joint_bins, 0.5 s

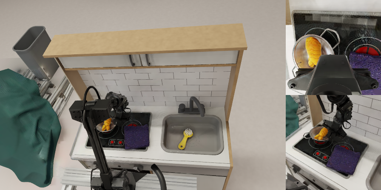R joints 3 21 28 30 46 -23, 292 72 110, -2 34 -94, 7 -94 -34, 6. Camera -196 -255 915, 60 22 -77, 15 -97 -17

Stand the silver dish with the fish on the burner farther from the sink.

132 139 125 133 120 124 0
